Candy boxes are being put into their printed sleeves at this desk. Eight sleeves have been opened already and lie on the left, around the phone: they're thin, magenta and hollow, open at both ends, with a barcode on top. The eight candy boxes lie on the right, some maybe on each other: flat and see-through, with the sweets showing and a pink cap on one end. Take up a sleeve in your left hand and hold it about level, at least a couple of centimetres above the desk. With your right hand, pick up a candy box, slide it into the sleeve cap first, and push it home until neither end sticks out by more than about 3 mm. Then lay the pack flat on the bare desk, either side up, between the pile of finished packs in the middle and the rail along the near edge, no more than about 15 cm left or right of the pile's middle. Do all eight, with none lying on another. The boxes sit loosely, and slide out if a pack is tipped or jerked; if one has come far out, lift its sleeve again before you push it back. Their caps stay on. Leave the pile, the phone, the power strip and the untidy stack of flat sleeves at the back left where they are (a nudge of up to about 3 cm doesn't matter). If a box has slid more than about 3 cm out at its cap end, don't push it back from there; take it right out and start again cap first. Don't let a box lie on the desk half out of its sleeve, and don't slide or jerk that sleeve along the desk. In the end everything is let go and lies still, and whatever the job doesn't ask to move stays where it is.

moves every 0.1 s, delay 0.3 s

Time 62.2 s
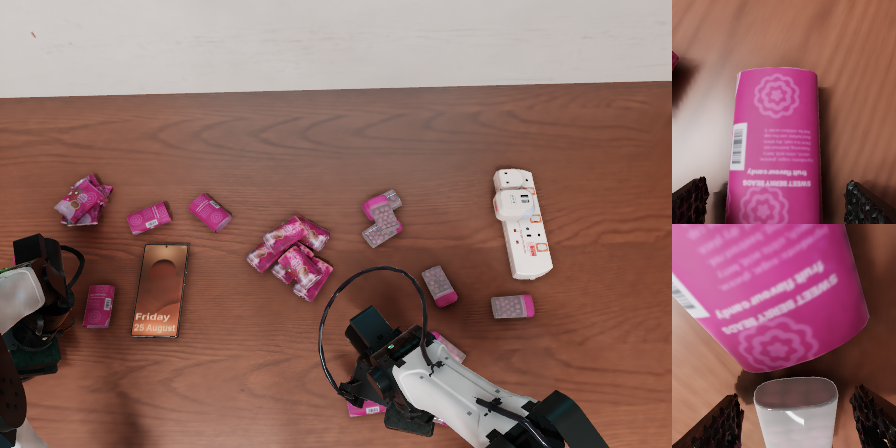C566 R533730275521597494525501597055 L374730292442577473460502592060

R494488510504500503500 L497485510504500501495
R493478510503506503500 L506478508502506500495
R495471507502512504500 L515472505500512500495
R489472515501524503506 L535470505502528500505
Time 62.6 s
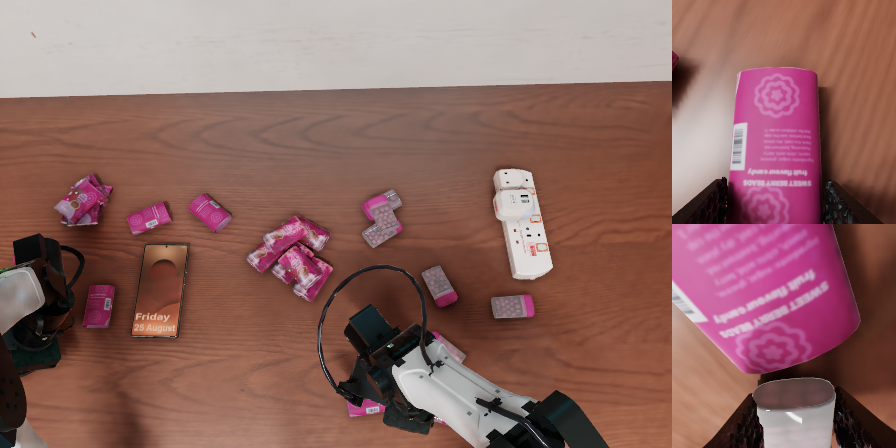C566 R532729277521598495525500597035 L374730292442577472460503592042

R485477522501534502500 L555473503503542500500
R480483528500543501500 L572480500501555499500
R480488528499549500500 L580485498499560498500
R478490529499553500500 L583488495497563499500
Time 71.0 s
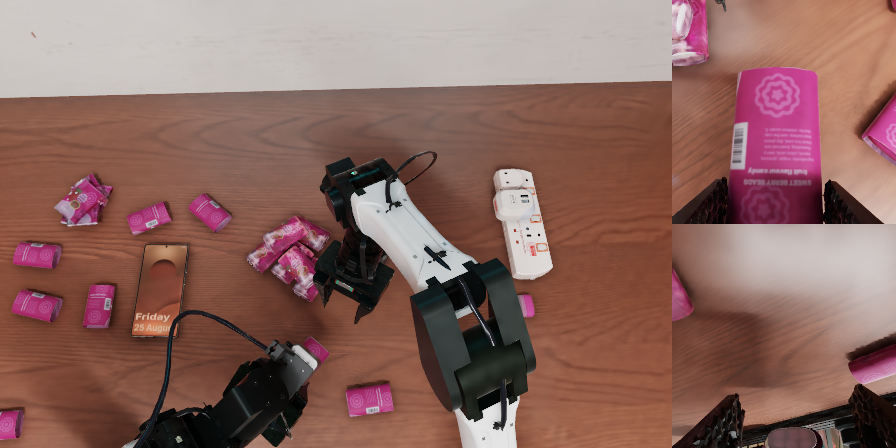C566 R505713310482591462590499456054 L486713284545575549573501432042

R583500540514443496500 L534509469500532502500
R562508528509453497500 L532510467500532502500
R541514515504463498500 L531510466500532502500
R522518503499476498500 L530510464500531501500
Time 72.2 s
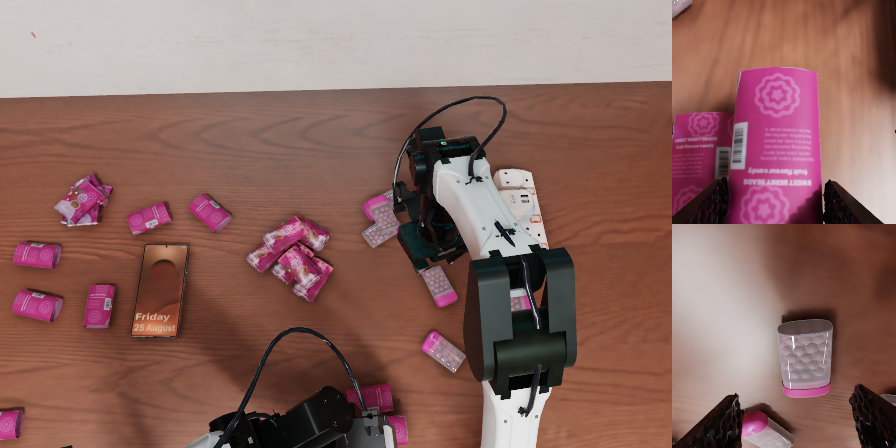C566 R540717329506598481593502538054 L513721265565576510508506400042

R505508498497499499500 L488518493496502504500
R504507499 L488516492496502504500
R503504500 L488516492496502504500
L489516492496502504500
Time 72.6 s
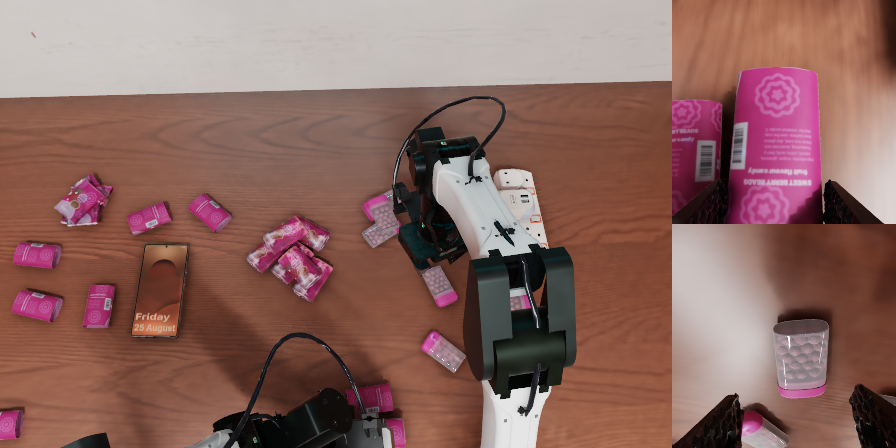C566 R541717329508598481592501540055 L512726264564577509507506400042

L489516492496502504500
L491512494497501504500
L495506497
L497504498
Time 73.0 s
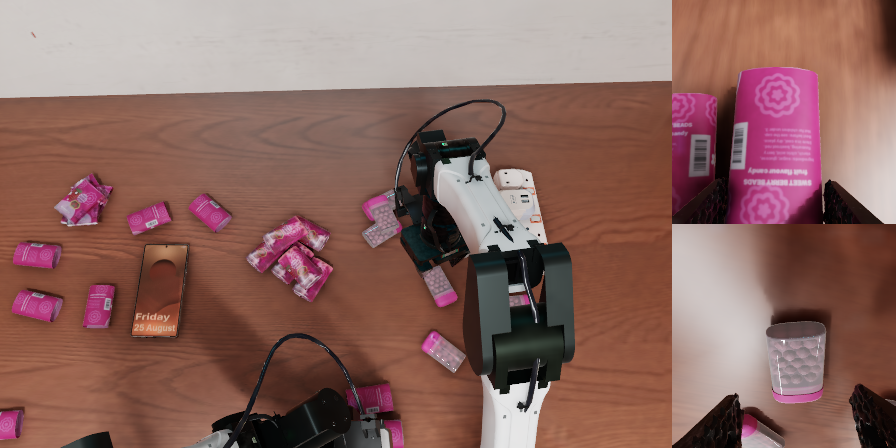C566 R542719328508597479592501540055 L511728264563577507506504400042

L497504498
L497503499
L497503499
L497503499
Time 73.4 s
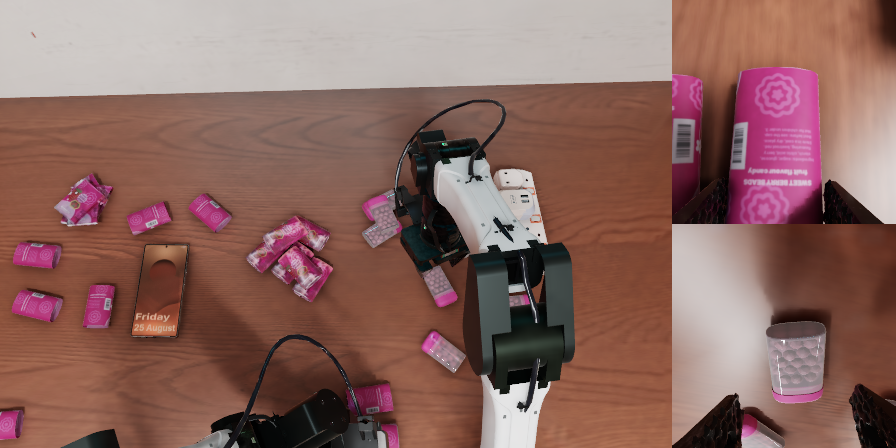C566 R542719328508597479592501540055 L510729263562578506506503400042

L497503499
L497503499
L498503499
L498503499
L498503499
L498503499
L498503499
L498502499
L498502499
L499502499
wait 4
L499500501500500500514
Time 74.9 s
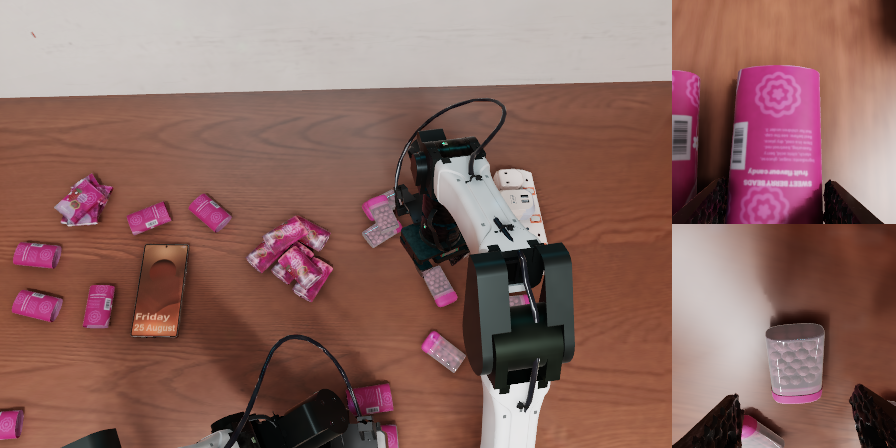C566 R542719329508597479592501540055 L509730263562579505505502400042

L499500501500500500510
L507486503501500497500
L513474505502500495500
L509462514503493494509
L506452523503487493509
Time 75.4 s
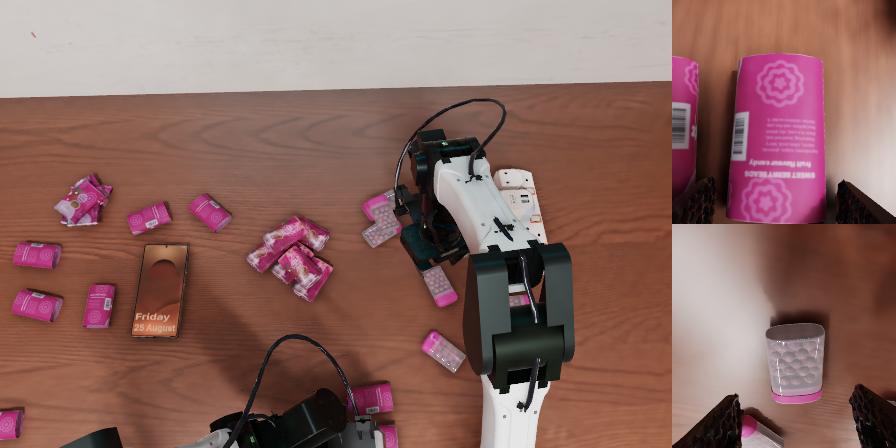C566 R542719329508597479592501540055 L508730263561579505506502400053

L494452544504473493500
L483456562504460493500
L478455581505450491500
L477453589506445490500
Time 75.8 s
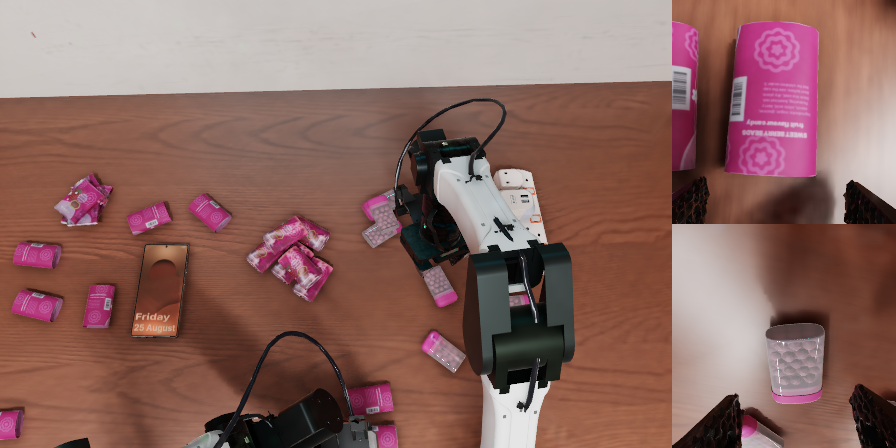C566 R542719329508597479592501540055 L503728262555583506511500401060

L474459591506443491500
L472462592506442492500
L467466592506441493500
L463471590506440494500
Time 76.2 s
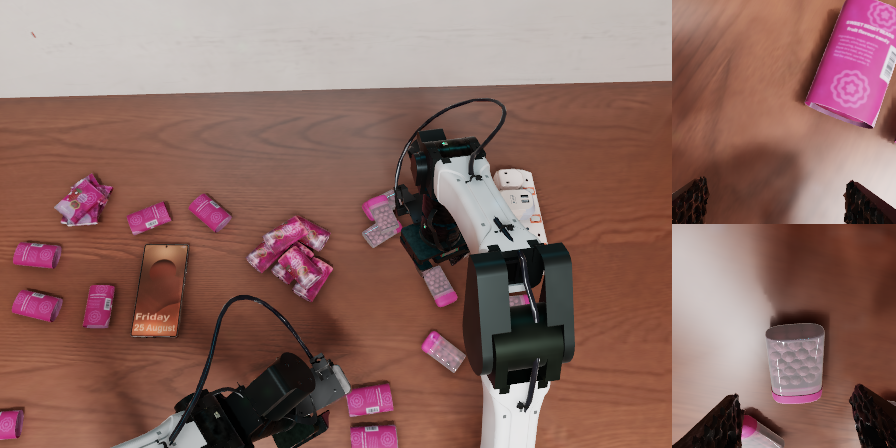C566 R542719329508597479592501540055 L492724279546585527549501413060

L461471590507440493500
L461470591509440493500
L459471591510440493500
L459472590511440493500
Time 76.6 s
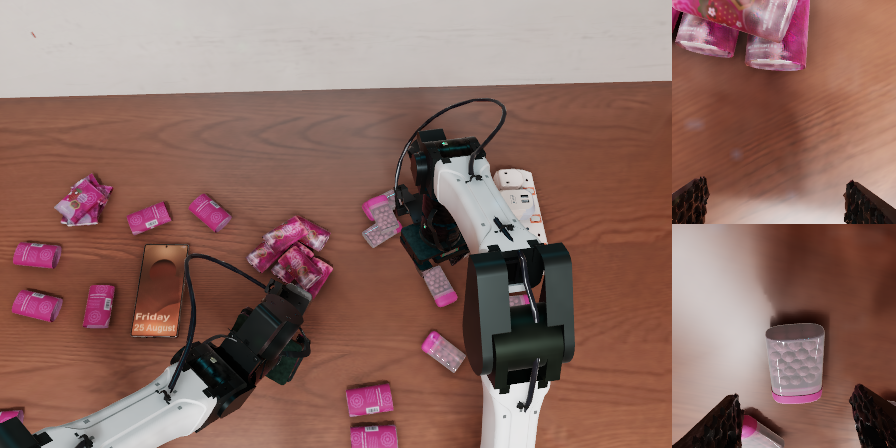C566 R542719329508597479592501540055 L477720305517586548592505460060

L457474589513440494500
L457475589514440494500
L463483577513448495500
L469491565513456496500
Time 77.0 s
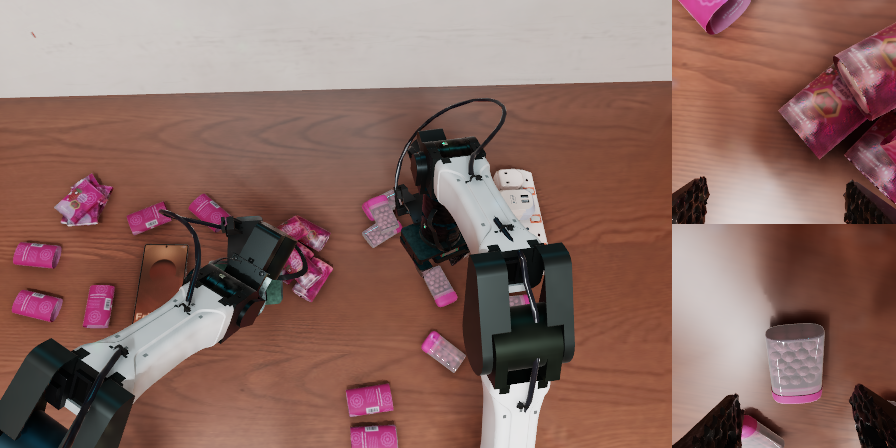C566 R542719329508597479592501540055 L462720329484587547598508518060

L483493544512471496500
L493491531513482497500
L499484522512490497500
L500480520511494498500
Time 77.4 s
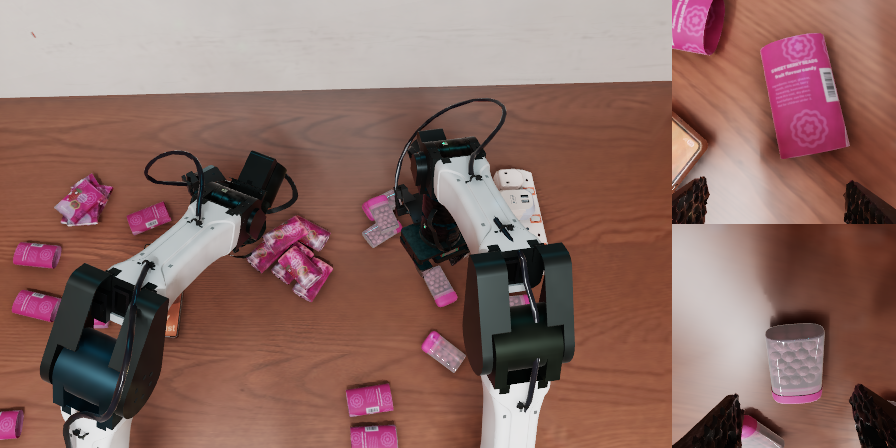C566 R542719329508597479592501540055 L449723347461586534578511562060

L500479519510495498500
L500479518510496499500
L500479519510496499500
L500480518509497499500
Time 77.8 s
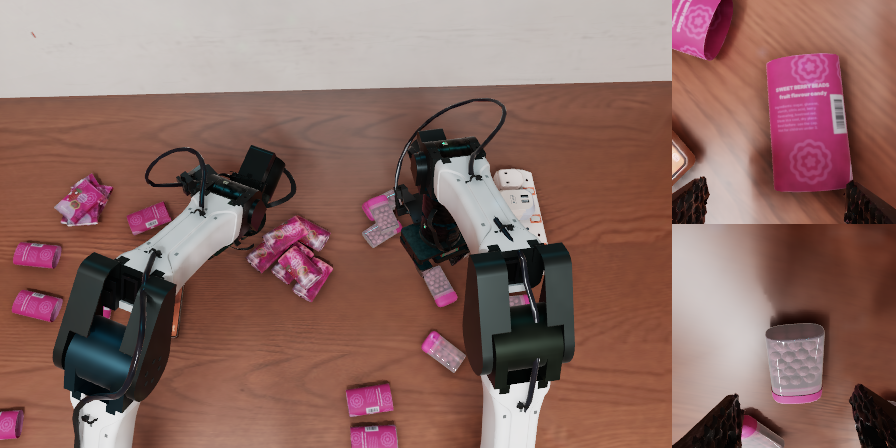C566 R542719329508597479592501540055 L448725349459586532572509569060

L500483515508497499500
L499489510505498500500
L500492506504499500500
L500495503
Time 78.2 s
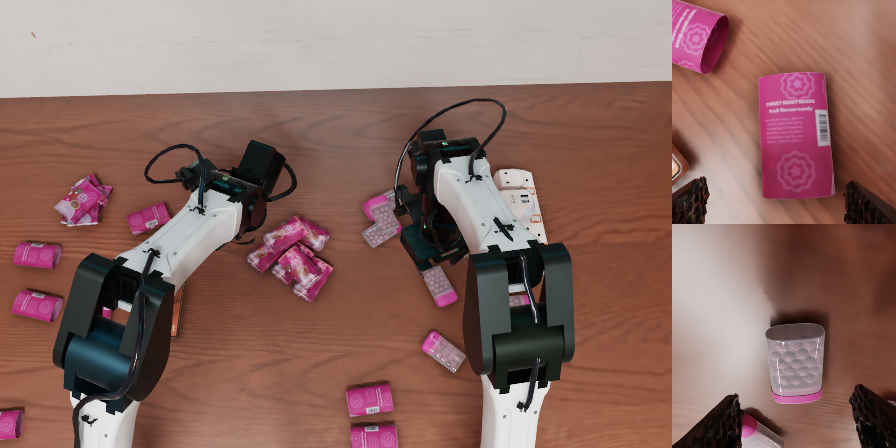C566 R542719329508597479592501540055 L448722352459584535571505570060

L500497501
L500498499
L500498499
L500498499
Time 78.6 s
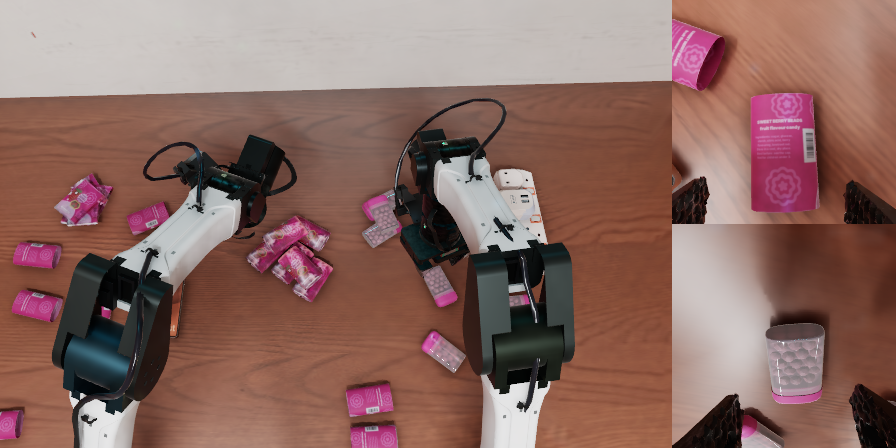C566 R542719329508597479592501540055 L448721354458583538570503572060

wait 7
R501507500501503499500 L507505498500499499500
R502515499501505499500 L514512498500498499500
R502523496499505499500 L515523495499498500500
R503530490496505499500 L513535493498498501500
R502529489495501499500 L504535498498497501500
R502526489495498500500 L493535500496495502500
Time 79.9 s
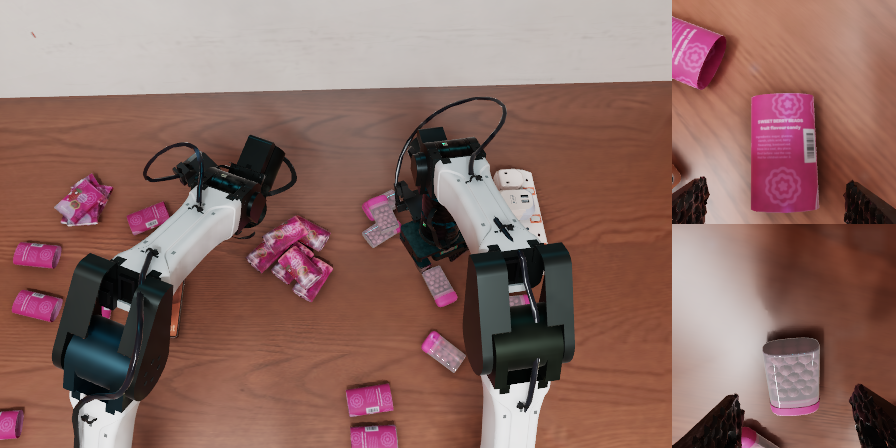C566 R542720331508598483592500538055 L448721354458583538569501573060

R501517490496498500500 L491528499496496502500
R501511490497498500500 L495522499497497502500
R501507490497498500500 L497517500498498501500
R501506490497498500500 L498517499498499502500
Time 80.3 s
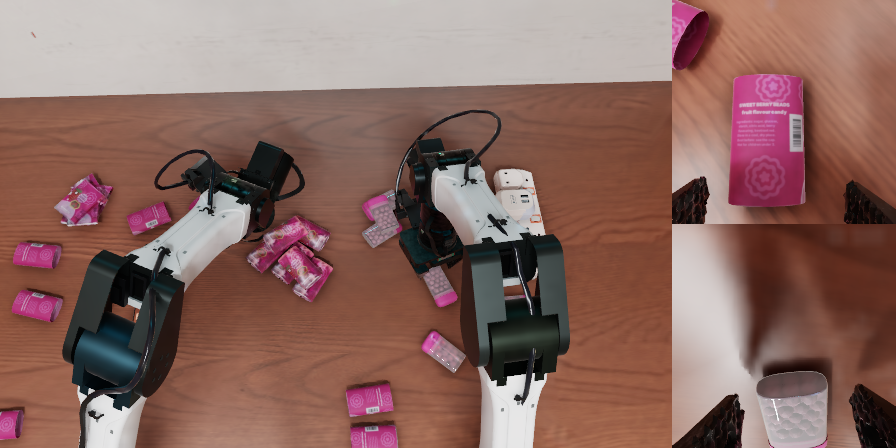C566 R542727331508598481593500537055 L450725354458583538567500574060

R501505491497499500500 L499517499497499502500
R501505491497499500500 L498517498497499502500
R501504494 L499515498497499501500
R500502496 L500508499
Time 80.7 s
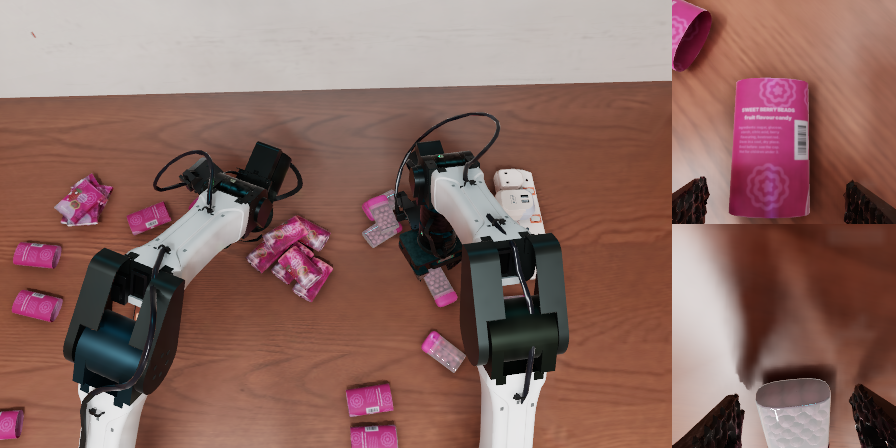C566 R542729330508598481593500537055 L450726354458582538566499575060

R500501498
L501499502
L501499502
hold
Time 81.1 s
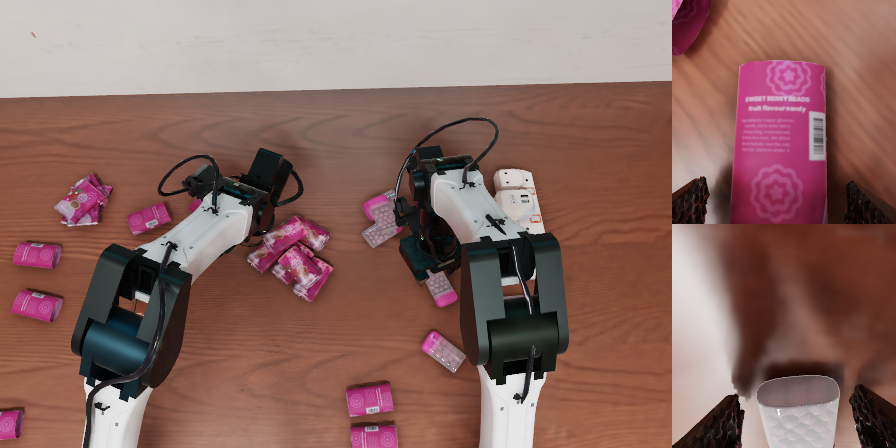C566 R542730328508597479593501538055 L449730353456583535566502575060

hold
hold
hold
hold
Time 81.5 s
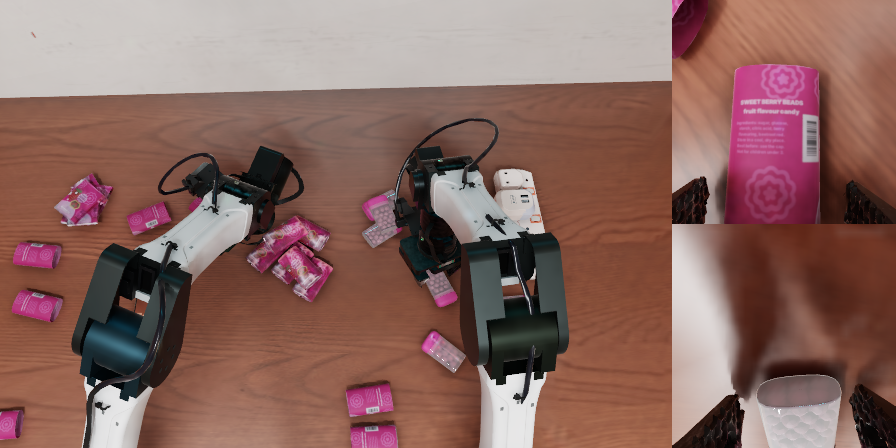C566 R542730328508597479593501538055 L449730354457583535566502576060

hold
R500500500500500500476 L500500500500501500476
R500500500500500500476 L500500500500501500476
R500491505502500500488 L502489503502501499489
R499482509504500500500 L503479507504500498495
R491474508505503501500 L510473497501506499495
R482465507505506502500 L516469487498512499495
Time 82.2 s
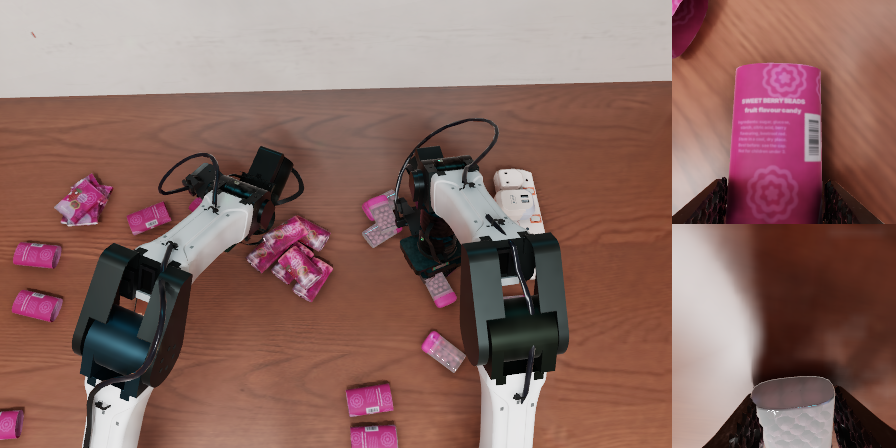C566 R542730328508597479593501538035 L449730354457583535566502576042

R470462504505515502506 L523458469500524499505
R460461503507524502500 L529449454502535497500
R452468495506532502500 L536449439502546497500
R450475487503538501500 L537456430501552499500
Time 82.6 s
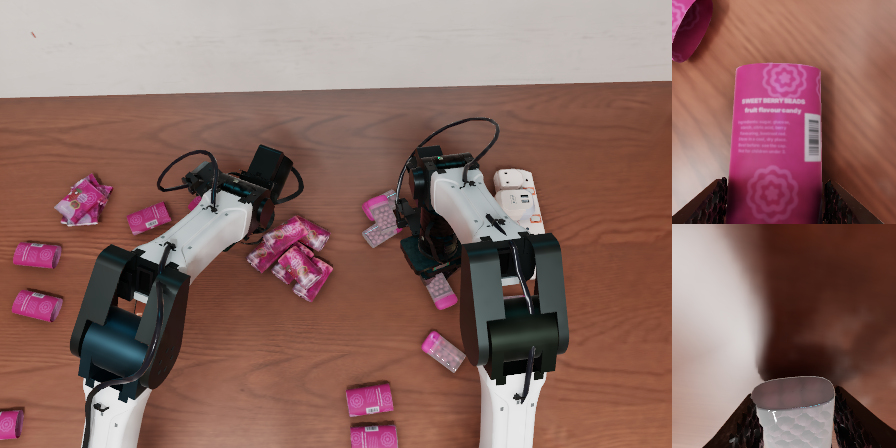C566 R542727326508597476594501535035 L449727352457583535568504573042

R450479485501542501500 L535470421499556502500
R449481484501544502500 L535481418498558503500
R448480485501545502500 L536488417499560502500
R448477486501545502500 L538492417500561501500
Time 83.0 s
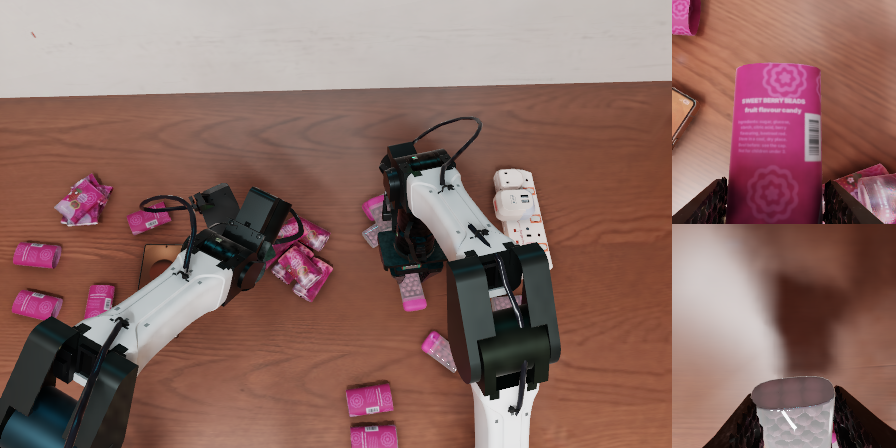C566 R529722324502597477600500509035 L459713334479582553592498540042

R448476486501545502500 L538498415500561501500
R449477485500545502500 L538504414500561500500
R460483485499539500500 L533509425501554500500
R470489485499532499500 L529513435501547499500
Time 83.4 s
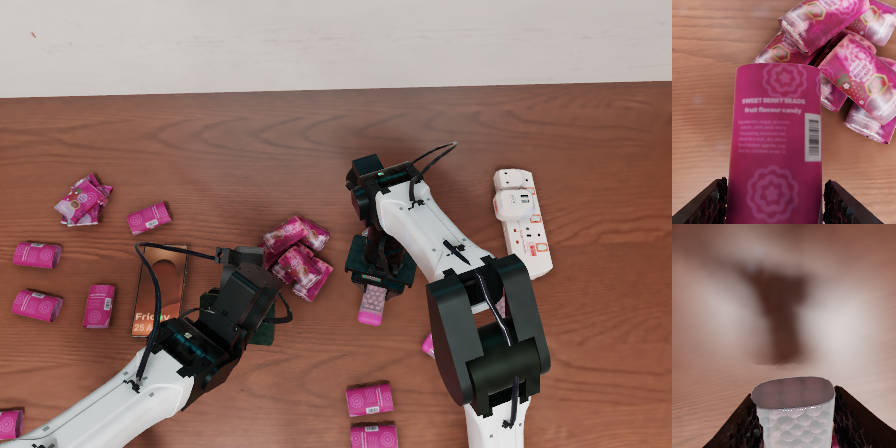C566 R515720317493597477595500469035 L469709309509583555599500484042

R478491484499522499500 L515516460500529500500
R480489482500514500500 L503518479498513500500
R484486488502508501500 L500512490498506499500
R489485494503505501500 L500508492498504499500
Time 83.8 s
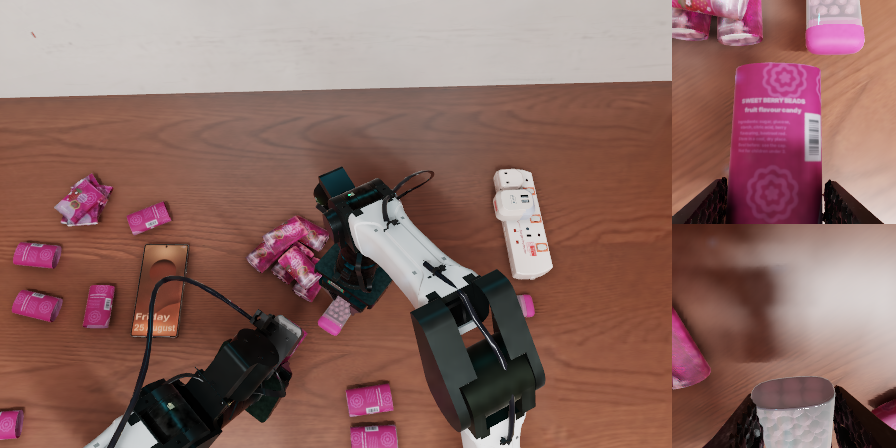C566 R504719312487597479580497440035 L478712289533583545580501440042

R493486499503503501500 L500507491499504500500
R494488500503502501500 L500506491499504500500
R494488500503501502500 L500505492499504500500
R494488500503501502500 L500505492499504499500
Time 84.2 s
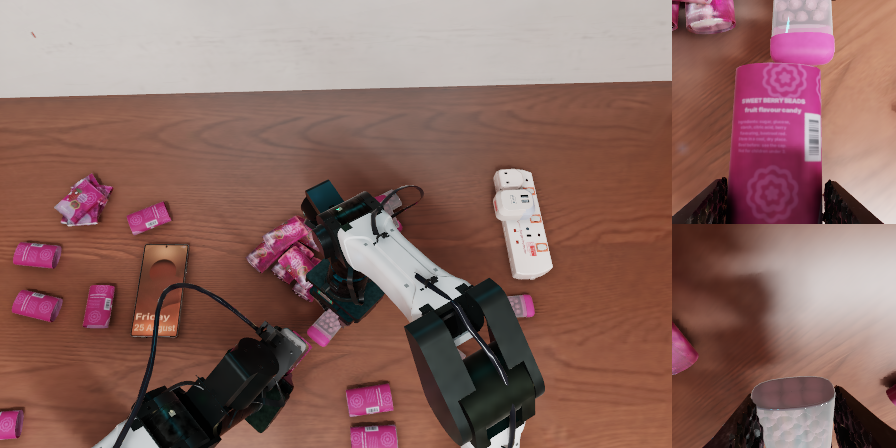C566 R501719308487597479574495433035 L479714287535583543577501436042

R495489500503500502500 L500504493499504499500
R497493500 L501501495499503499500
R499498500 L502498498
L502496500
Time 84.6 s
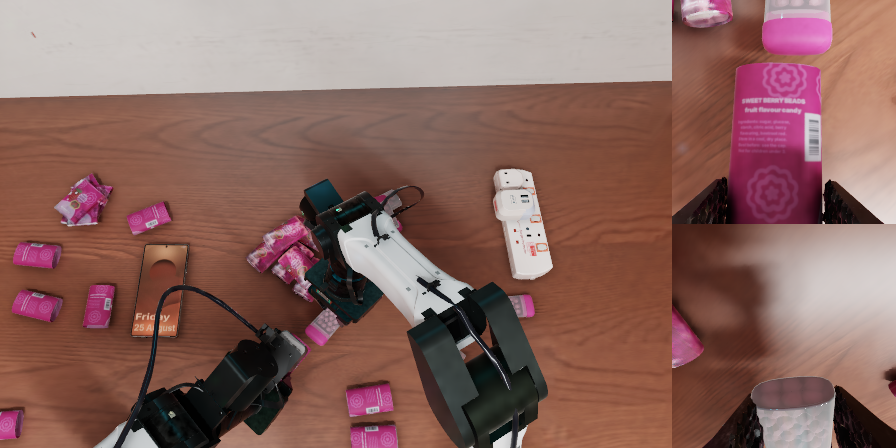C566 R500717308486597481574497433035 L478716286535584541576501435042

L501496500
L501497500
hold
hold
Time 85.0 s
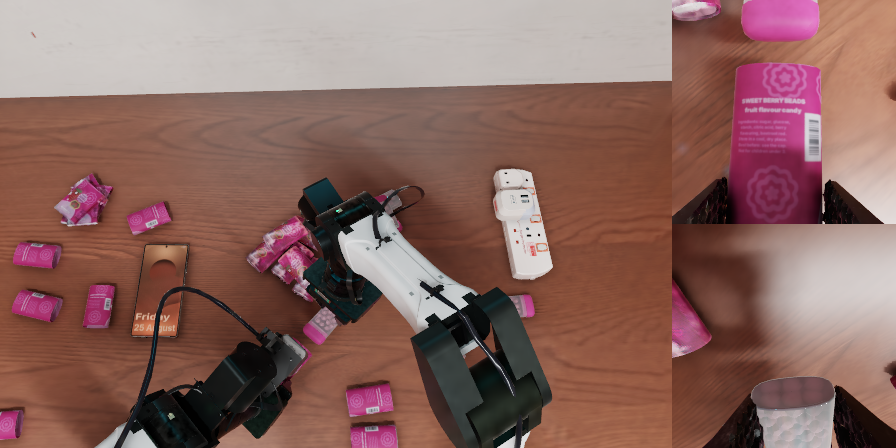C566 R499716308485597482574499432035 L478716285537584540574500433042

hold
R498500498
R495500496
R492499493
R491498492
R490497491
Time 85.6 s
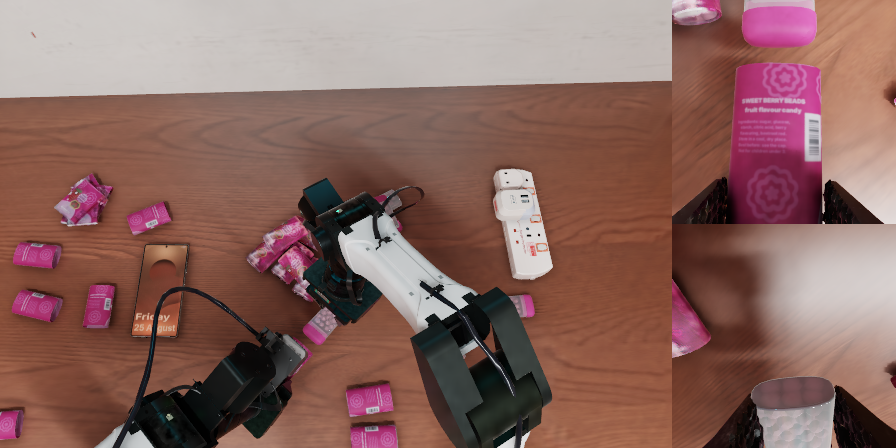C566 R499716308485597482574499432035 L479716285537584540574499433042

R490497491
R490498491
R490498491
R493498494
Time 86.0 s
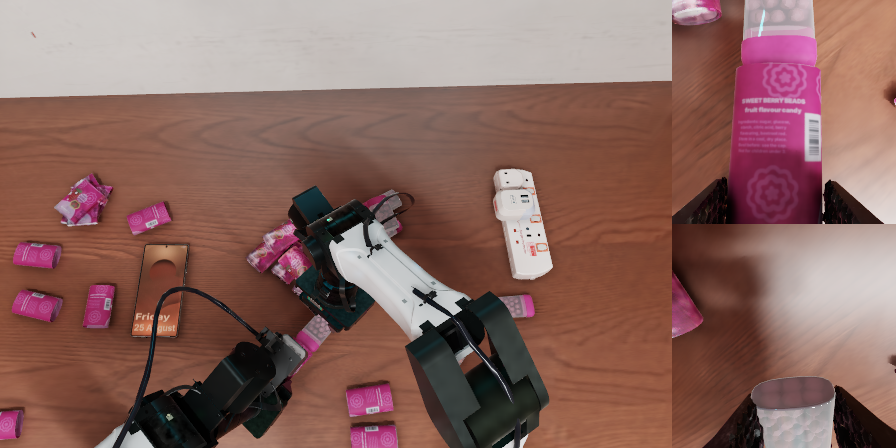C566 R497716305486597481575498433035 L479716285537584540574499433042

R496498497
hold
hold
hold
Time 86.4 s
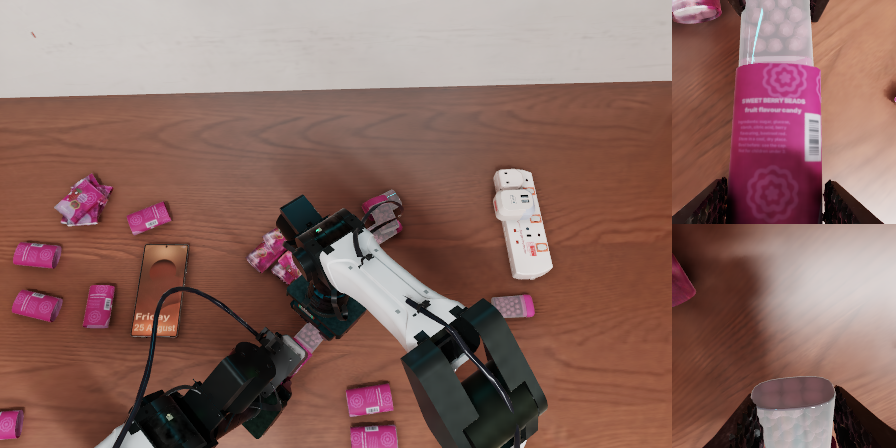C566 R494716303486597481575498433035 L478716285537584540574499433042

R493498494500502499500
R487498487
R486499486499502499508
R490499489499503499500
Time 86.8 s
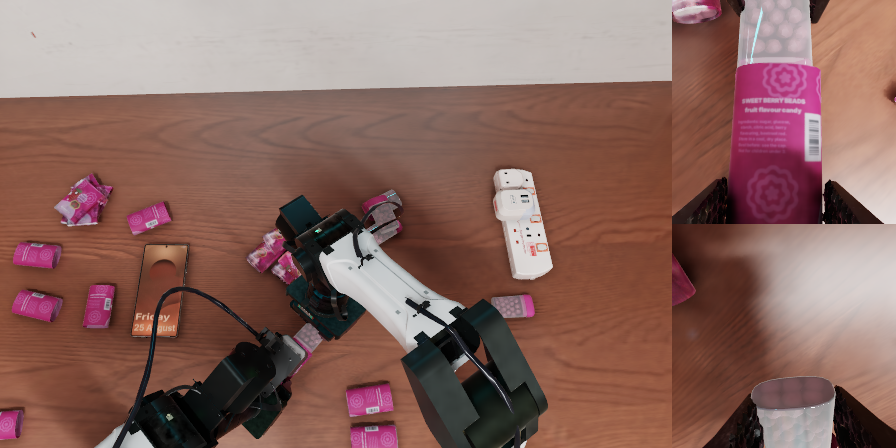C566 R494716302485597481574498433035 L478716285537584540574499433042

R496500495499503499523
R498500498499502499523
R515501516500501499512
R530502532501499498500
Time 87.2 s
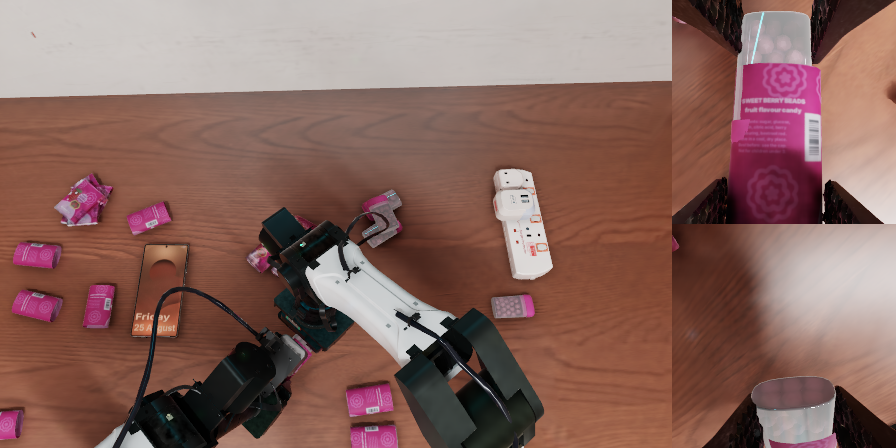C566 R490715298486597481573497432040 L478716285537584540574500433042

R526502531497499504460
R515504523492498510460
R503509508487497513481
R497510501485497515500
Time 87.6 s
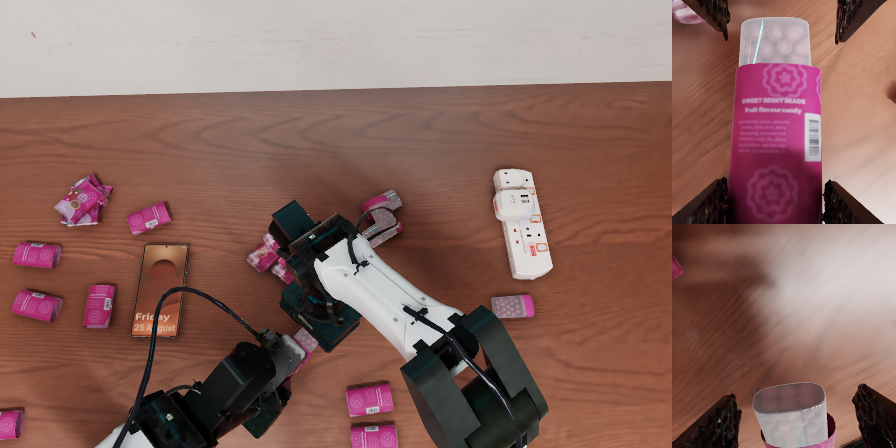C566 R492715300485597481571497430057 L478716285537584540574500433042

R493510493487496512500
R490511487489495508500
R483506485493497505500
R479503484496500503500
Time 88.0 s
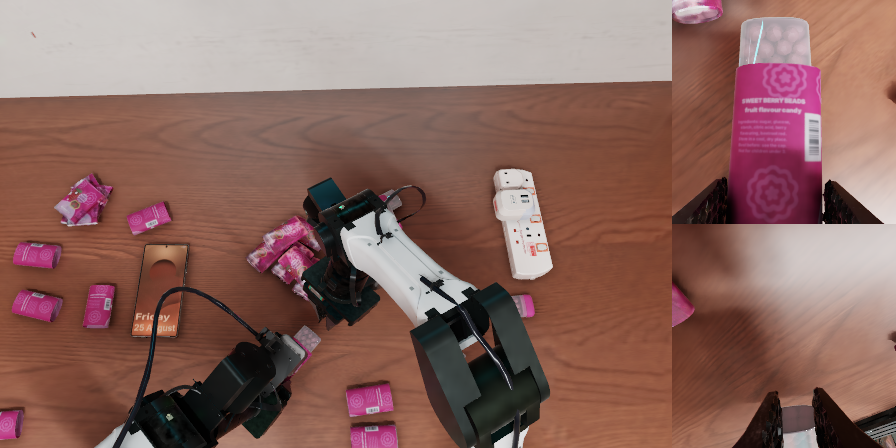C566 R497715305475592471571497429018 L478716285537584540574500433042

R480504484497501501500
R486502486497502500500
R492499492498502500500
R495498495
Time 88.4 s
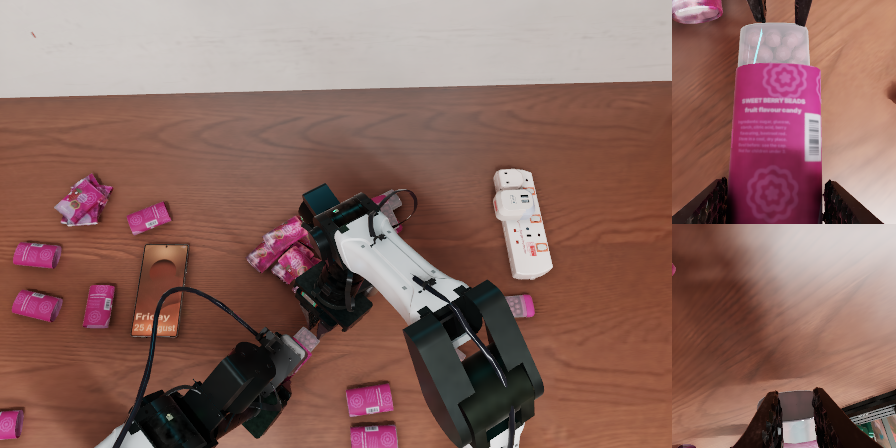C566 R493715301471590466573498431018 L478716285537584540574500433042

R496499497
R498500498
hold
hold
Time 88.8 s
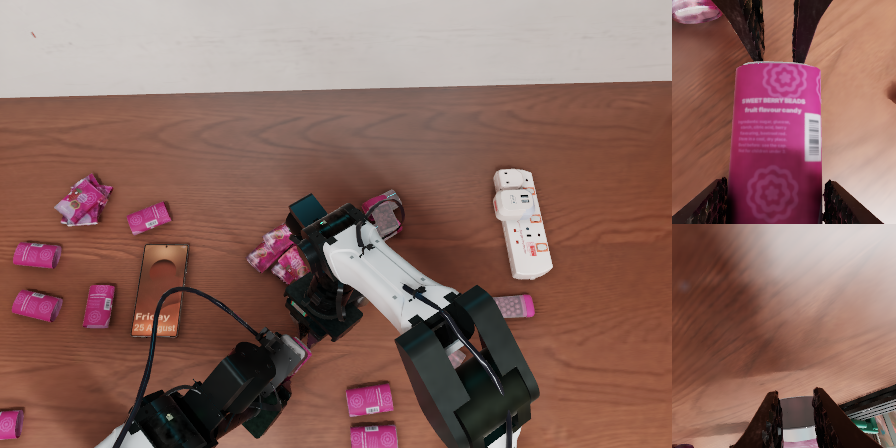C566 R489716298471589465572496431018 L478716285537584540574500433042

hold
R502500505
R506500511500500501500
R516500518502498500500 L500500500501501500500
R525500525503497498500 L501500500
R538499519509486493537 L501501500501506501500
R548501510514475488537 L500503499501510502500
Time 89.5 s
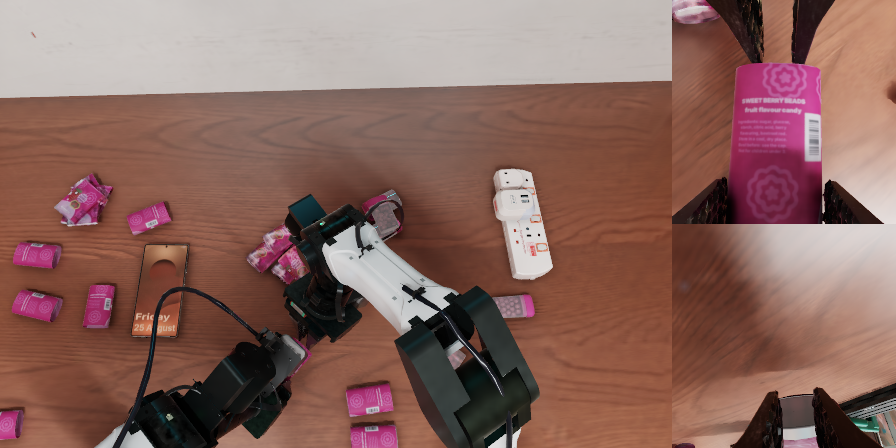C566 R490715298471589465572496430018 L478716285537584540574500433042

R552502501523460484517 L504505495501518503500
R554500496531451482500 L507507492502524503500
R560498498536448483500 L513504493503528503500
R565498499537448483500 L517501494504530502500
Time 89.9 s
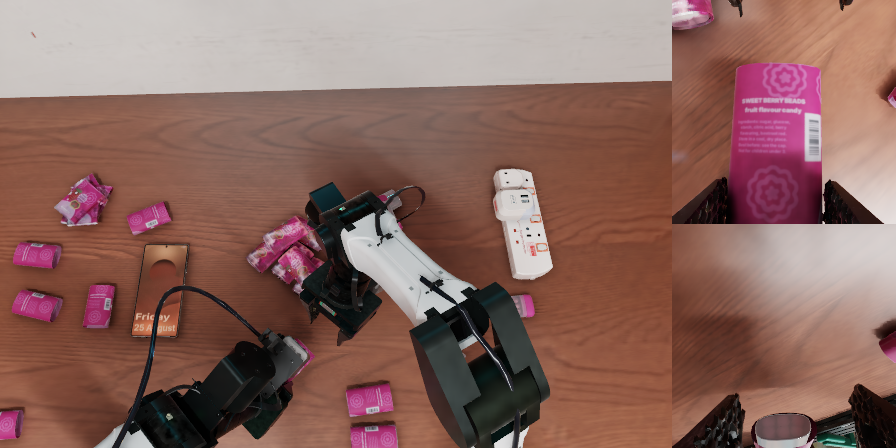C566 R497715302476591467577497436054 L479716284538584539572500430042

R568498497537448485500 L516502492504531502500
R567498495536448486500 L514504489503532503500
R560499492532450490500 L511508488503531503500
R550500491528452494500 L509510489503530503500
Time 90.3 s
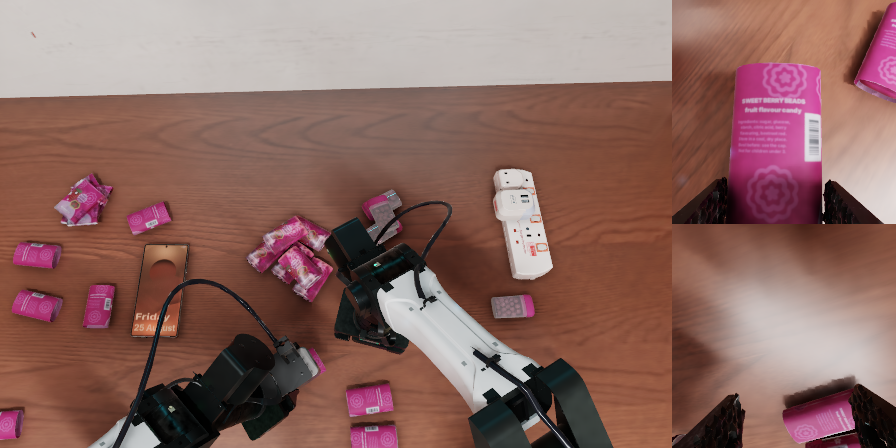C566 R515714299493600503598507483054 L483716283546583530551502414042

R530503491517462495500 L507517485502527503500
R509504491508471497500 L506524480501524503500
R498504496502481498500 L503527484500517502500
R498504498500489499500 L498530486499510502500
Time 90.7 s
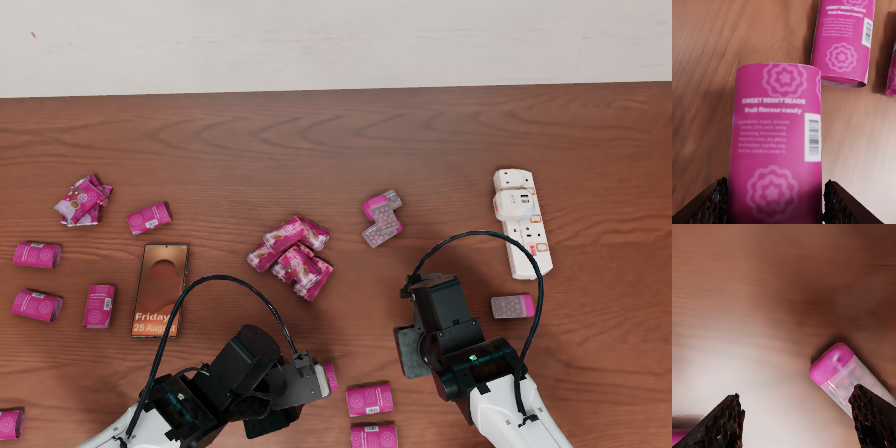C566 R532712298489592537598504521054 L486717281551584519528505404042

R500503500500494499500 L494531486497506503500
R502504500499497499500 L492529486496504504500
R503503500 L492521487496504504500
R502503500 L492516488496504504500
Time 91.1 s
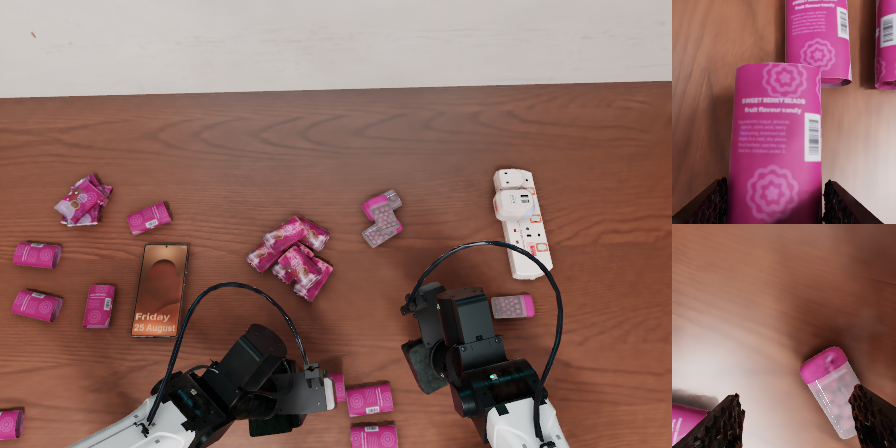C566 R534712296481590540590500543054 L489723279554583514512508401042

R501503500 L493513489497503503500
R501503500 L493513489497503503500
L493513489497503503500
L493513489497503503500
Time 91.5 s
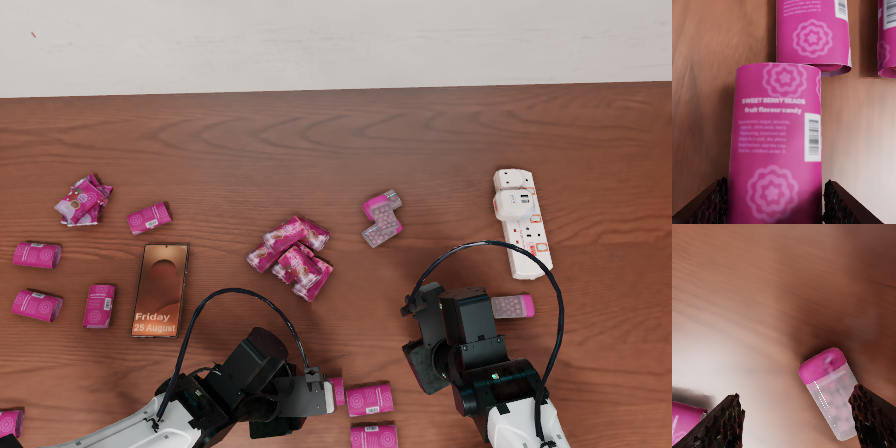C566 R534713296480590540589499545054 L489726279554583512511508401042

L494510491497502502500
L497505495
L499502497
hold
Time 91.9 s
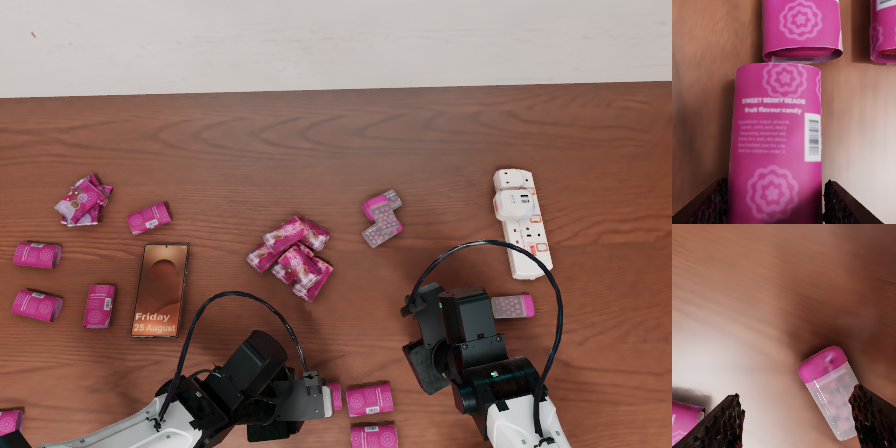C566 R534713296481590539589500545054 L488728277552585510510506401042

hold
hold
hold
R502499500502498501500 L500500500500500500514
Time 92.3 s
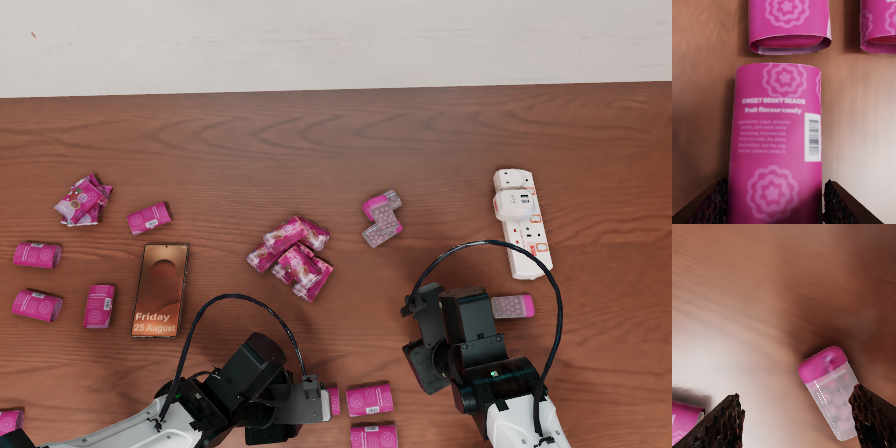C566 R534713296481590539589500545054 L487729276552585509509505400042

R505499499504495502500 L500500500500500500510
R510499496507488504500 L504490504502500499500
R513498494511482506500 L508481508503500497500
R512499491511476508500 L500472514503493498509
R508501488511472510500 L495461523504487497509
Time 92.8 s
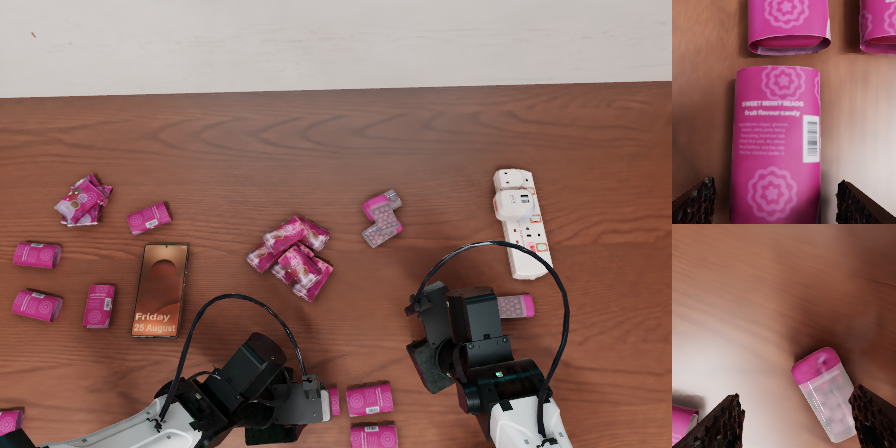C566 R536714297480589540589500545054 L487729276552585509509505400053

R506495493514469511500 L473466528504471496500
R505491497516468511500 L452478531503458497500
R500494499517472509500 L432490532501446498500
R497495503519476506500 L423497532498439499500
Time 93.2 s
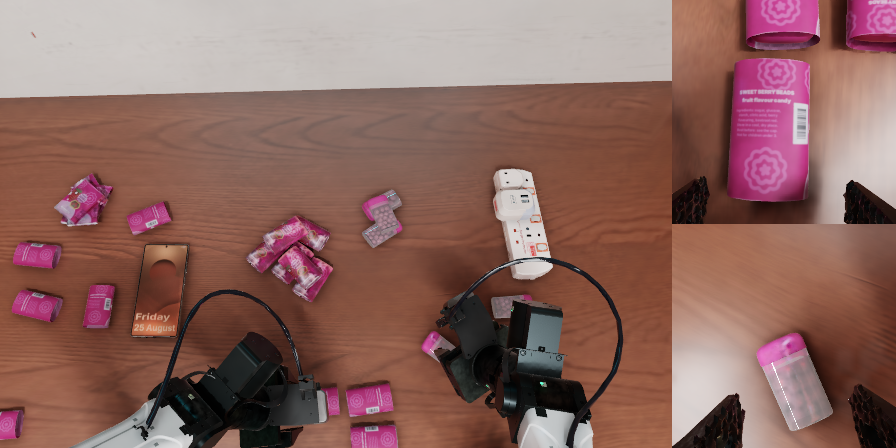C566 R545714295467583544583504556054 L485724276551585510513503401060

R494499505515483503500 L421495536500435498500
R494505504511489501500 L420494536501434497500
R493505501506493501500 L419490540503434497500
R493503496502496502500 L419486542504433497500
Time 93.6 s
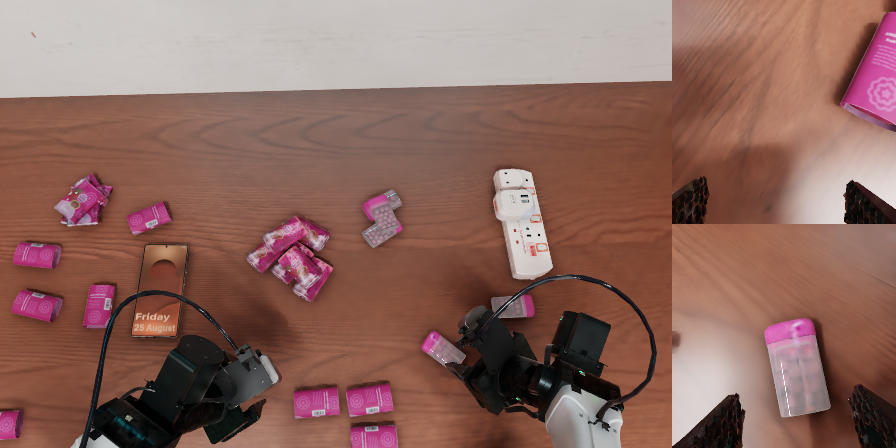C566 R548717293450575542569506572054 L466720283542583535559504419060

R495500498501498502500 L417486539505433497500
R496499498 L415485538506433497500
R496499498 L414482539508433498500
R496499498 L414481538508433499500
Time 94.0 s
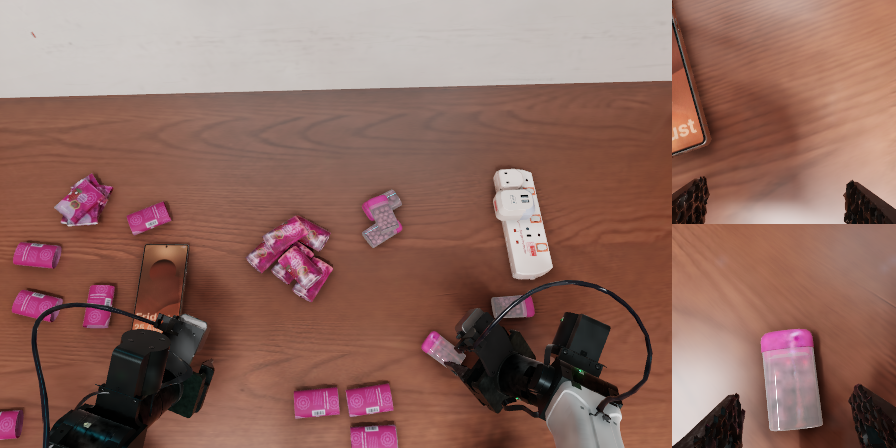C566 R547718294447573544564501577054 L442720293514583555596502471060

R496499498 L413482534508433501500
R497499499 L412483531508432503500
L411482529509432504500
L411481527510432505500
